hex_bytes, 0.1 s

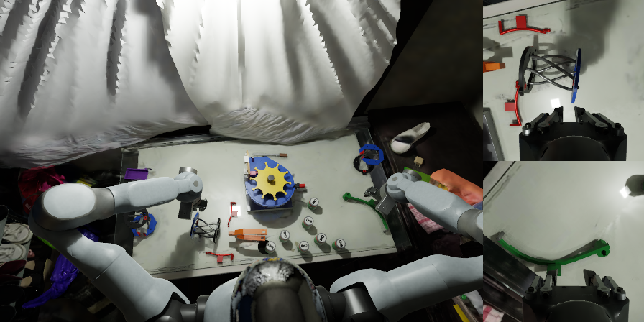R 539 1146 414, 4 97 23, -78 -11 62, 43. L -178 1120 359, 0 100 5, -99 0 11, 19. Camera 1230, 0 89 46, 100 0 0

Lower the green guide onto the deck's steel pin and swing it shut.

7E17CA8127F47FD7D99208198058047F87F6826CDA
